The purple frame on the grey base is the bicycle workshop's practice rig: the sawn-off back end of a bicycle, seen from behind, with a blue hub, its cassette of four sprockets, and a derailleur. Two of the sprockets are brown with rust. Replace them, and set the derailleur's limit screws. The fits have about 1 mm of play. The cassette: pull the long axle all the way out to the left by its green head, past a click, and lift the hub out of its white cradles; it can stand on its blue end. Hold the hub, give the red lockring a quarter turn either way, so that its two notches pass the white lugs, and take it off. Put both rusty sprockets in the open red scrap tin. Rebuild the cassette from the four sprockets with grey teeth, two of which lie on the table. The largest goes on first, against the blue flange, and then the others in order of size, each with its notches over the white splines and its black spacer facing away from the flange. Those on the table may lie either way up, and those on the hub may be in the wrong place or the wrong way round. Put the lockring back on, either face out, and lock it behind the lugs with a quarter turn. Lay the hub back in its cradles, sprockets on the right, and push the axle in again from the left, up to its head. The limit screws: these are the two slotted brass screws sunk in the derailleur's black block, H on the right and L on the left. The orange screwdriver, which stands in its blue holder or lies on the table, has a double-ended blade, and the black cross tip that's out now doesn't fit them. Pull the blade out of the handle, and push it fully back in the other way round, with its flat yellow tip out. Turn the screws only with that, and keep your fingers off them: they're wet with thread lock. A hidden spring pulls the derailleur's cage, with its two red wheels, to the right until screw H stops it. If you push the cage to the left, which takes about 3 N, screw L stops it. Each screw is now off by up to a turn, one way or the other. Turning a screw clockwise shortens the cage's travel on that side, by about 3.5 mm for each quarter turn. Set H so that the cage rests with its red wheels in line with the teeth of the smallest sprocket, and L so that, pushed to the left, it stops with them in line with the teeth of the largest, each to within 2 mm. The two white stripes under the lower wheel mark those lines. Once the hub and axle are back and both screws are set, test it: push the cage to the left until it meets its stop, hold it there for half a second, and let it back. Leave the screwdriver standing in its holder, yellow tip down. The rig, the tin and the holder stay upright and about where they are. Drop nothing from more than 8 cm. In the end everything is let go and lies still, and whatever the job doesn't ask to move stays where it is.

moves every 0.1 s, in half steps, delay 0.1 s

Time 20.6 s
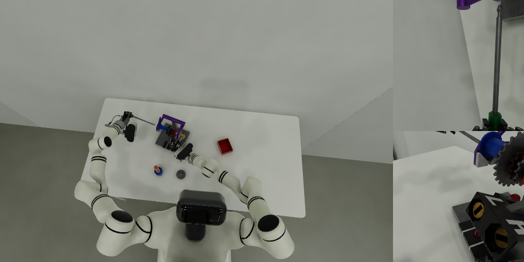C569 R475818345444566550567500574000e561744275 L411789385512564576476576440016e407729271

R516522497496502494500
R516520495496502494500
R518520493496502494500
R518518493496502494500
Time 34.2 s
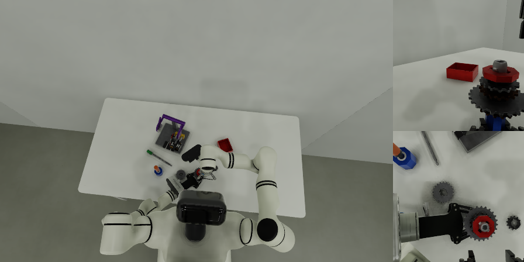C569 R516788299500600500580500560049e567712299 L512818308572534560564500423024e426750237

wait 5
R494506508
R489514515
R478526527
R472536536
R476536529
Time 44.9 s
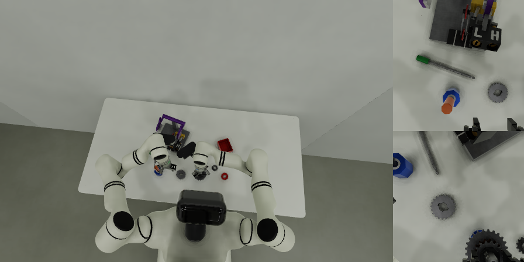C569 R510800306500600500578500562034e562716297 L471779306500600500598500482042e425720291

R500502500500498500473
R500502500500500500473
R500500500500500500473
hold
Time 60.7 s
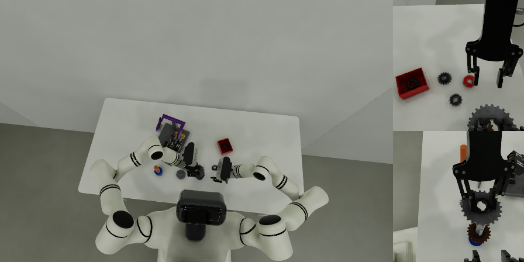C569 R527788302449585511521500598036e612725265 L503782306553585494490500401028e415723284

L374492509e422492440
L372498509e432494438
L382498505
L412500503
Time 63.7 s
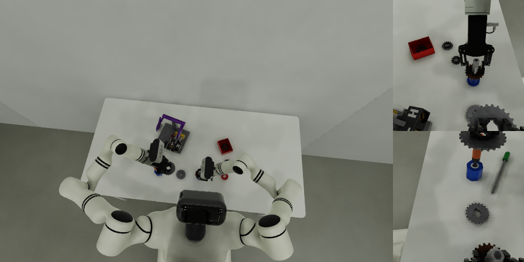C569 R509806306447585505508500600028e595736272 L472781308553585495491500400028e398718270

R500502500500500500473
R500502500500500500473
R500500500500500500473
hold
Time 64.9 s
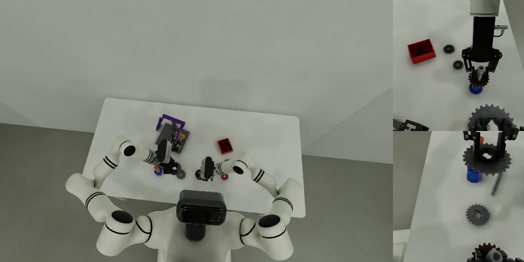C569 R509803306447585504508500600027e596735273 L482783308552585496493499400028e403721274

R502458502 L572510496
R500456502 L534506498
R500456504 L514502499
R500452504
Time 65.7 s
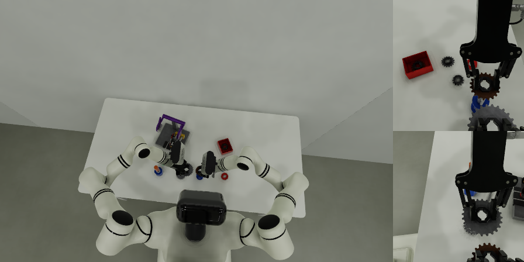C569 R511786309447585506513501599027e599729277 L494785307553585495491500400028e410724279

R560518573502536500490e518516469
R575538586500544498490e514524463
R573544588500546500490
R573546590500546502490
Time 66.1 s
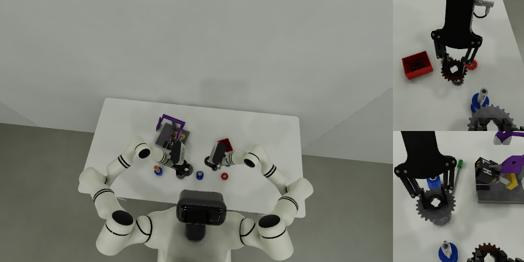C569 R525792325452585522540500591027e601731273 L494785307553585495491500400028e410725279

R573546590500546502490
R569544586500544500490
R565542580500540500490
R552534565500532500490
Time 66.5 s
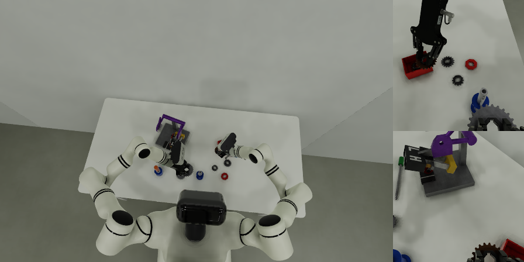C569 R539802343461585535567500574027e601734270 L494785307553585495491500400028e410725279

R541528554500526502490
R524526537500518502490
R515526523500512500490e482516497
R503526510e482518493
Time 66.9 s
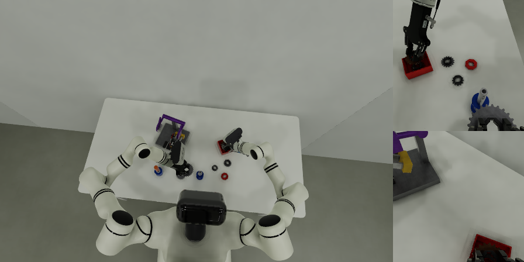C569 R546807350466585540576500565027e598735271 L494785307553585495491500400028e410725279

R498530502
R500530500
R500528500
R498522500
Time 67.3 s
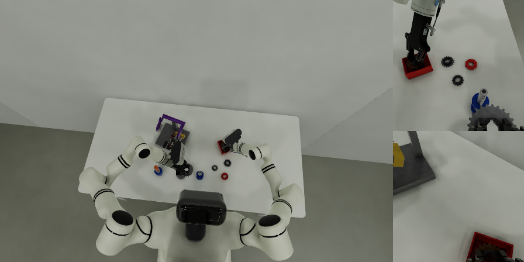C569 R546813351467585541577500564027e595738270 L494785307553585495491500400028e410725279

R496514498
R498506498
hold
R500500500500500500514
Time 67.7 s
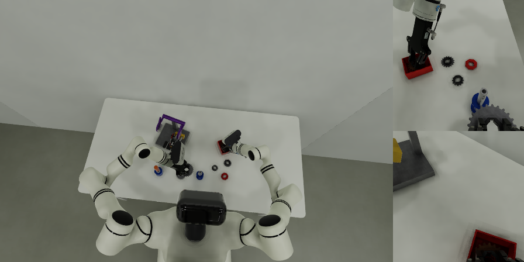C569 R546815351466585540577500564027e594739270 L494785307553585495491500400028e410725279

R498500500500500500507
R498500500500500500505
hold
hold
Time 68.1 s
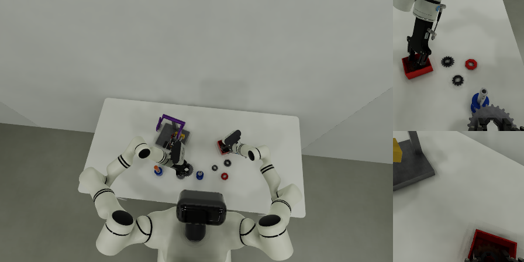C569 R546815351466585540577500564034e594739270 L494785307553585495491500400028e411725279

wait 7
R500488500 L508502500
R500476500 L516502499
R504448492504496502500 L534506496500506500490
R507430480504492504500 L548508495500510500490
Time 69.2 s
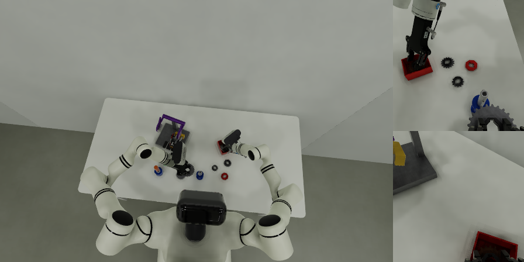C569 R545810350465585540576500565034e597738268 L497787307553585495491499400028e414725281

R509424449507484510506 L560508495500512498490
R508422427509476512506 L562508496502512498490
R513426409509472514500 L552512495502510498490
R510426403511470515500 L542514496500510498490
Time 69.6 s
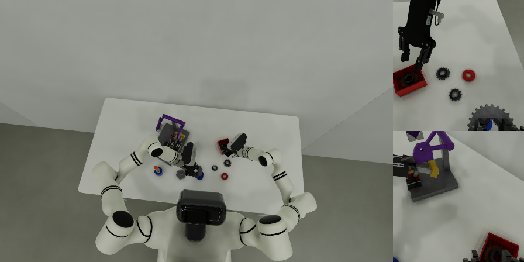C569 R545796339454580539566501575039e606735260 L507788306553584491484500401028e420726285

R512428399509472516500e545482409 L524512497
R510428399509472516500e533480414 L514506497
R509430405509472516500 L504504498
R509436411507474516500
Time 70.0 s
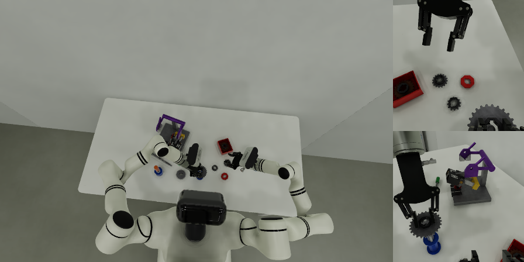C569 R545778316435569531544501590039e615730243 L512791306553584489481500402028e425727286

R508452435505482512500
R508470457502490506500
R505486480502494502500
R504496494
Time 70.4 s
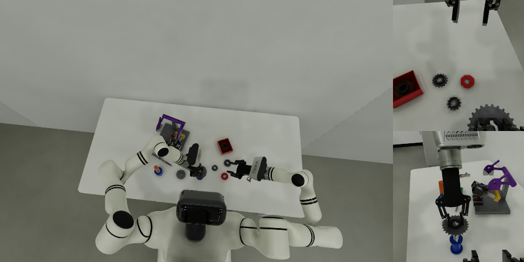C569 R546771307428564526534500594039e618727235 L512791306553584489481500402028e425727286

hold
hold
hold
L500506500
L500512500
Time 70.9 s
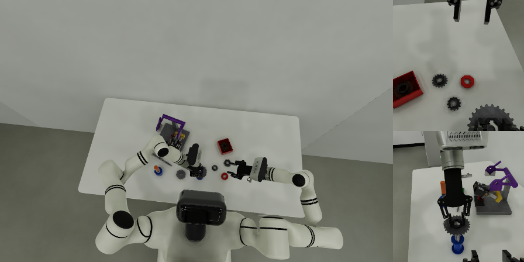C569 R546771307428564526534500594039e618727235 L512791306553584489480500402028e425728286

L500514500
L500512500
L500512500
L500512500
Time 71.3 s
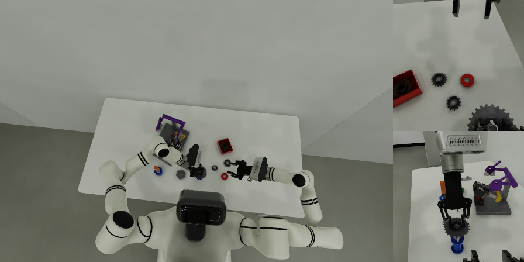C569 R546771307428564526534500594039e618727235 L512793306553584489480500402028e425728286

L500512500
L498516500
L498512500
L498512500
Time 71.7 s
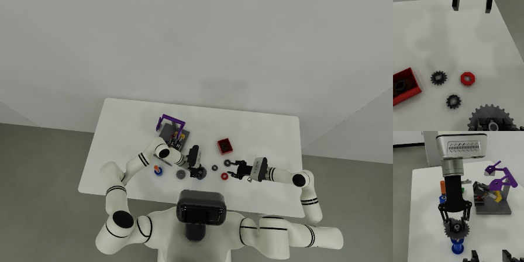C569 R546771307428564526534500594039e618727235 L512796306553584489480500402028e426730285

L500514500
L500514500
L500512500
L500512500
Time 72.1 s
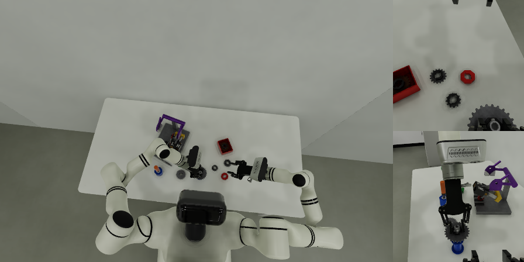C569 R546771307428564526534500594039e618727235 L512798306553584489480500402028e426730284

L498512500
L498512500
L498514500
L500514500
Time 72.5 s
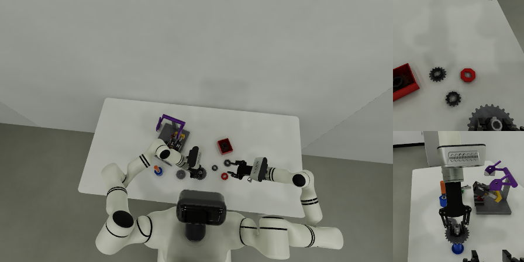C569 R546771307428564526534500594039e618727235 L512801306553584489480500402028e427731284

L500512500
L500514500
L498512500
L498512500
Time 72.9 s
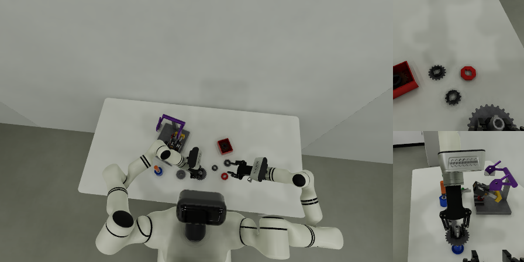C569 R546771307428564526534500594039e618727235 L512803306553584489480500402028e427732283

L500514500
L500514498
L500510500
L498508500
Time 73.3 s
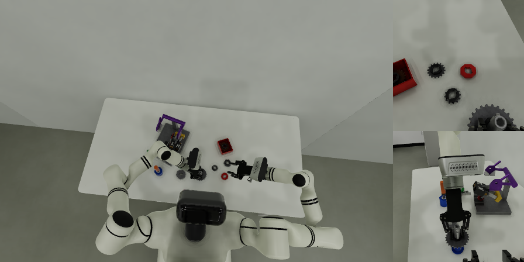C569 R546771307428564526534500594039e618727235 L512805306553584489480500402028e428733282

L498504500
hold
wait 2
L500502500500500502514
L500500500500500502511
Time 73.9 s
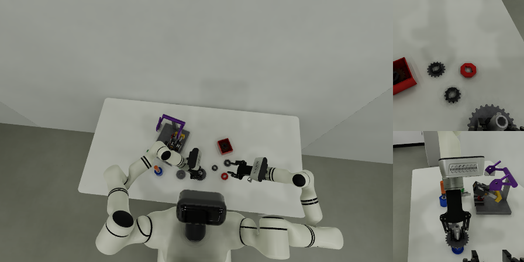C569 R546771307428564526534500594039e618727235 L512806306553584489481500402028e428733282

L500500500500500500509
hold
hold
hold
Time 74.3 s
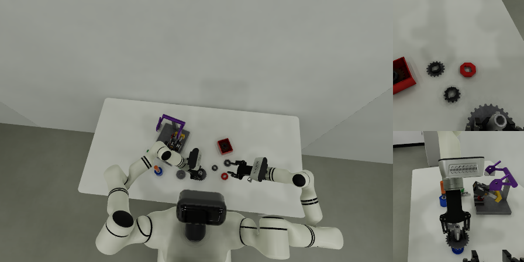C569 R546771307428564526534500594039e618727235 L512806306553584489480500402037e428733282

L500486500
L500472500
L498444502
L498422504
L488422505502496504500
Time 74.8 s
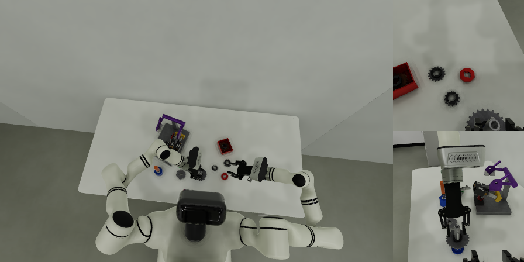C569 R546771307428564526534500594039e618727235 L512796306553584489481499402037e426730284

L478432501501492510500
L448474501499478524522
L424510500498466534522
L398546496497458544514
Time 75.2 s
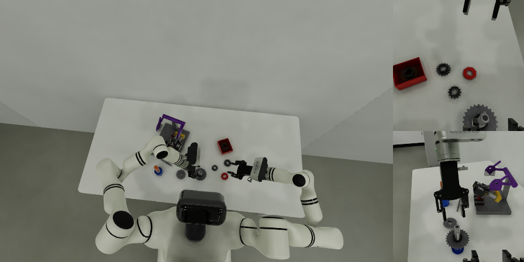C569 R546771307428564526534500594039e618727235 L503789305541591495499495400056e423725287

L390560496497452548500e504510494
L394562496495454546500e514520493
L403560492494456542500
L429544492496468532500
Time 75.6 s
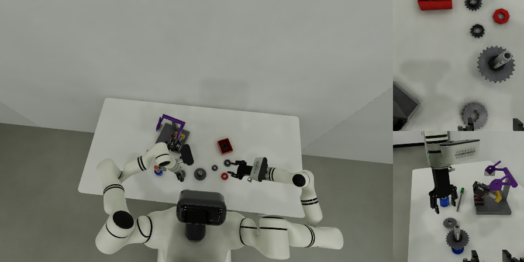C569 R546771307428564526534500594039e618727235 L481802305509600501536497407058e424726287

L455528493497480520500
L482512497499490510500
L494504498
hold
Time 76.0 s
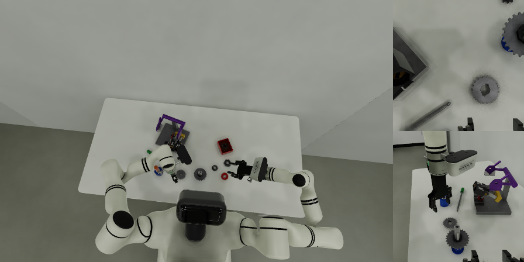C569 R546771307428564526534500594039e618727235 L475805304500600500544500410058e425727287

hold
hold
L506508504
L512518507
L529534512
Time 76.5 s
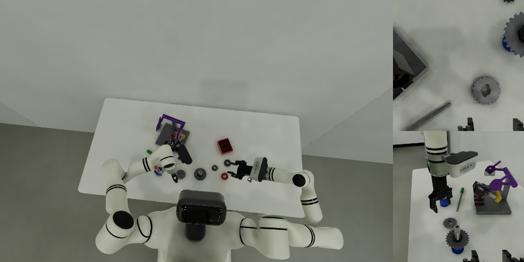C569 R546771307428564526534500594039e618727235 L476807304499600500545500410058e428728287

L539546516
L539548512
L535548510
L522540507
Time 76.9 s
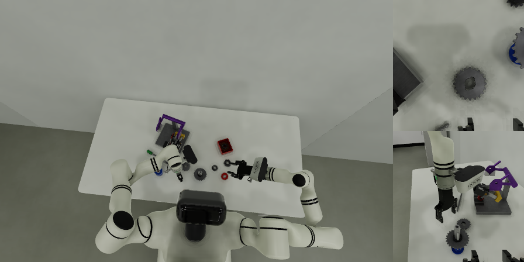C569 R546771307428564526534500594039e618727235 L482817307499600500545500410058e434731287

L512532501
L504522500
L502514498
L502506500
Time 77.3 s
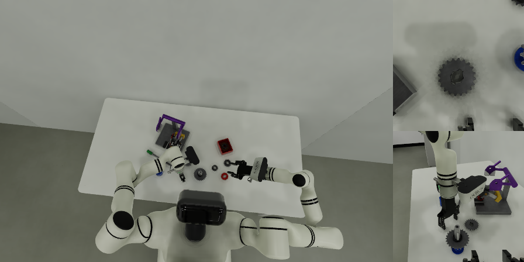C569 R546771307428564526534500594039e618727235 L484821308500600500544500410058e437732286

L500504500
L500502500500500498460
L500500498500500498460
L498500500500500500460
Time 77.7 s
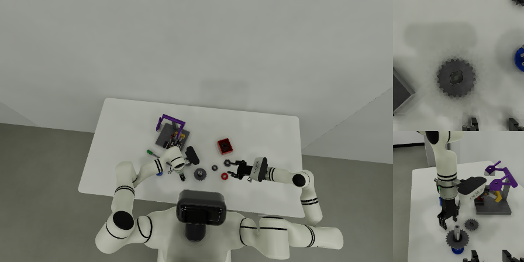C569 R546771307428564526534500594039e618727235 L484822308500600500544500410027e437732286

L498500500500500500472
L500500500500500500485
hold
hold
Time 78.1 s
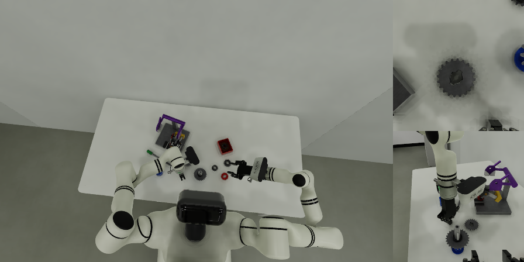C569 R546771307428564526534500594039e618727235 L484822308500600500544500410000e437732286

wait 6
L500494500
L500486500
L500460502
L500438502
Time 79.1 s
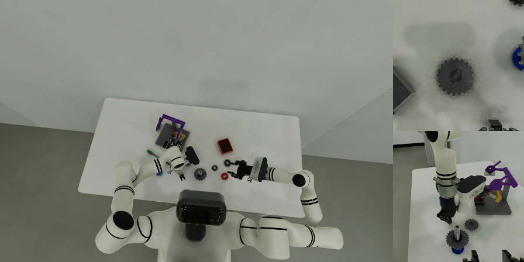C569 R546771307428564526534500594039e618727235 L484818307500600499544499410000e435731287

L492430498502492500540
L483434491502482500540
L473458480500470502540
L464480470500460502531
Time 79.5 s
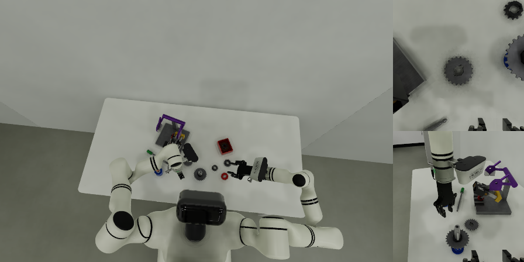C569 R546771307428564526534500594039e618727235 L482806305500600500556500417041e432729287

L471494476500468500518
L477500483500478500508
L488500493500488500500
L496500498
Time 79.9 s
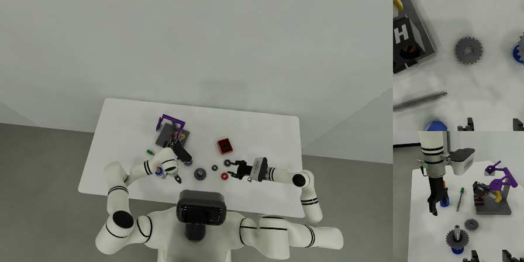C569 R546771307428564526534500594039e618727235 L477805301500600500569500428058e428731285

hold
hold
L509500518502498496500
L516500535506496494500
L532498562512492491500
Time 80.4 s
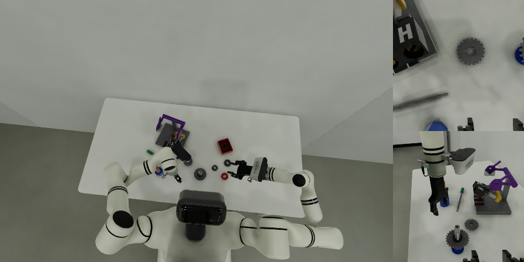C569 R546771307428564526534500594039e618727235 L479805304502600501570500429058e428731285

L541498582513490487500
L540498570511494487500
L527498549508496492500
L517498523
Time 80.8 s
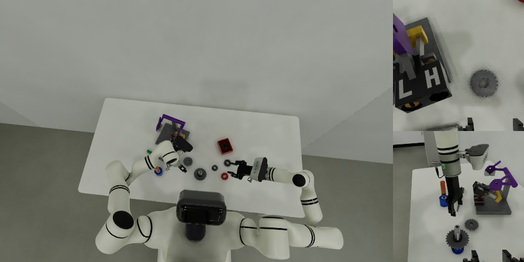C569 R546771307428564526534500594039e618727235 L485805317509599509574500433058e430730286

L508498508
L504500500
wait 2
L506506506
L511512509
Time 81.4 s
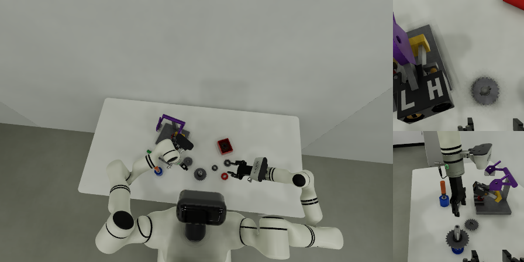C569 R546771307428564526534500594039e618727235 L486806319510599510574499433058e432730287

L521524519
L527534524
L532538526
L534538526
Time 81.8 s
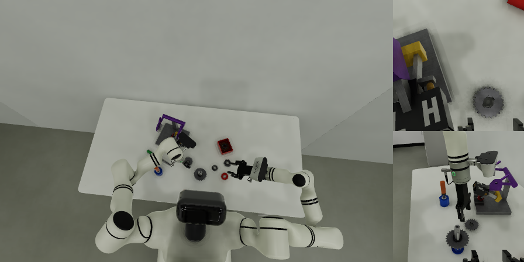C569 R546771307428564526534500594039e618727235 L490812324509599510575499433058e437730288

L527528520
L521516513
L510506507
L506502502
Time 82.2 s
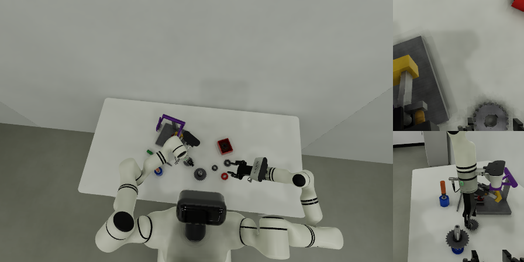C569 R546771307428564526534500594039e618727235 L493816327509599510574500433058e442730289

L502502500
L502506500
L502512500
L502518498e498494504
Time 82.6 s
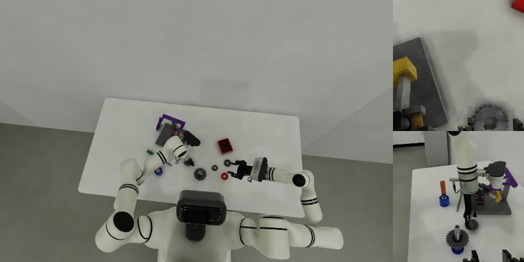C569 R546771307428564526534500594039e618727235 L494817327510599510574499433058e443730289

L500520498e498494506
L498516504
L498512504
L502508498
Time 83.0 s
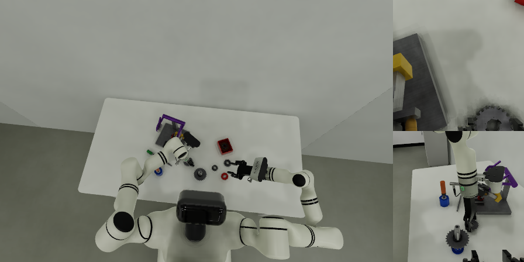C569 R546771307428564526534500594039e618727235 L494821327510599510574499433058e443730289

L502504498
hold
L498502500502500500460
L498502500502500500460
